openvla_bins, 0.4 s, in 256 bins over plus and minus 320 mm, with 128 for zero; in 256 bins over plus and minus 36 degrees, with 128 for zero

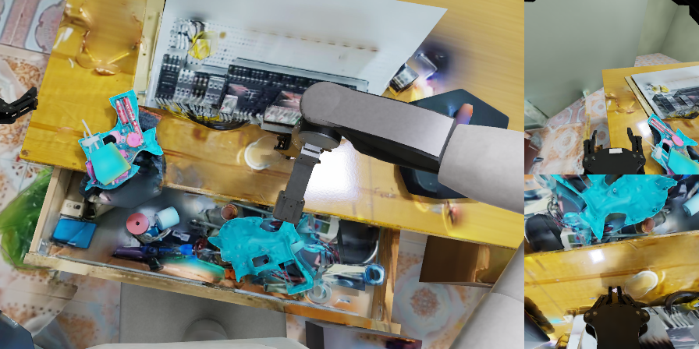R 61 -36 887, -10 15 98, -94 -33 -4, 10. L -412 -139 734, 14 -63 76, 95 29 6, 70. Camera 966, 12 -23 -97

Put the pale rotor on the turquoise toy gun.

129 128 120 128 128 128 14 128 128 128 128 128 128 255
